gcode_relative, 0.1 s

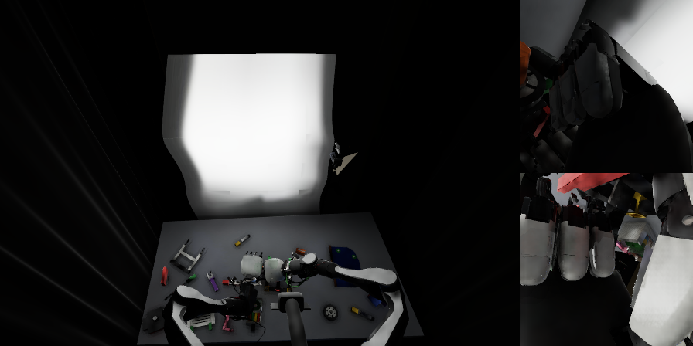R 408 -29 47, -10 -3 -99, -14 -99 5, 20, tips 31 98 74, 33 51 79, 25 75 10, 40 75 -2, 55 74 -17. L 462 60 29, 29 -65 -71, 90 -7 43, 19, tips 35 -96 68, 35 -50 70, 16 -73 11, 31 -72 -4, 44 -72 -18. Camera -56 55 1193, 70 -2 -71, -4 -100 -2

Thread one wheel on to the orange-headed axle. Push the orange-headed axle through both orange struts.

T1 G91 G1 X0.0 Y0.0 Z0.0 A0.0 B0.0 C0.0 S29.3
T1 M100 (thumb) -0.1 1.1 0.3
T2 G91 G1 X0.0 Y0.0 Z0.0 A0.0 B0.0 C0.0 S0.0
